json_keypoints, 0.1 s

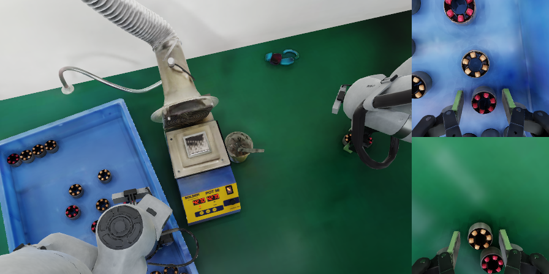R 558 -496 19, 9 11 -99, 76 -65 0, 60. L 425 121 15, 15 0 -99, -2 -100 -1, 60. Camera 184 39 893, 49 -14 -86, -28 -96 0
{"right": {"points": [547.2, -509.0, 138.2, 527.8, -470.0, 19.4, 588.5, -522.6, 19.3]}, "left": {"points": [406.8, 120.5, 133.7, 424.3, 80.9, 14.8, 426.0, 161.1, 15.4]}}

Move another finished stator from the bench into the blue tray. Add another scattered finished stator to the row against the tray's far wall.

{"right": {"points": [546.4, -510.9, 139.2, 529.2, -468.9, 21.2, 589.7, -521.3, 20.8]}, "left": {"points": [401.5, 120.9, 140.2, 422.4, 79.8, 22.3, 423.5, 160.6, 22.0]}}
